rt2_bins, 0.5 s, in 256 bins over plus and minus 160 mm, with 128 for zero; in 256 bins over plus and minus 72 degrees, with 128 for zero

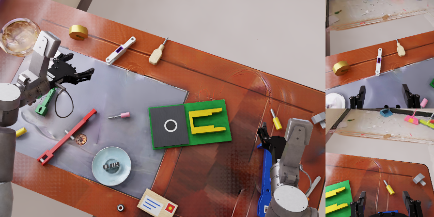R 474 -237 193, 82 10 -57, 14 -99 3, 70. L 467 328 180, 78 -25 -58, -28 -96 3, 70. Camera 149 -37 1093, 29 11 -95, 35 -94 0

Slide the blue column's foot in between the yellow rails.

0 94 113 89 128 133 130 111 128 128 128 128 128 128 0
